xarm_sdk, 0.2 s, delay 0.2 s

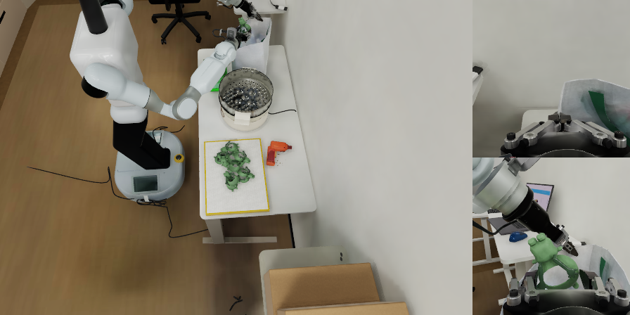R 622 315 344, 41 88 -25, 90 -43 -1, 61. L 730 433 301, 73 1 -68, -1 -100 -3, 3. Camera 469 -1011 1415, 4 45 -89, 100 -8 0
right.set_servo_cartesian([621.8, 314.5, 344.1, -177.4, -75.3, 62.3])
right.set_gripper_position(572)
left.set_servo_cartesian([730.1, 433.4, 300.6, -177.1, -46.7, -3.0])
left.set_gripper_position(27)

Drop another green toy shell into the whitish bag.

right.set_servo_cartesian([624.0, 313.3, 341.2, -180.8, -75.1, 65.4])
right.set_gripper_position(816)
left.set_servo_cartesian([730.1, 433.4, 300.8, -177.1, -46.7, -3.0])
left.set_gripper_position(0)
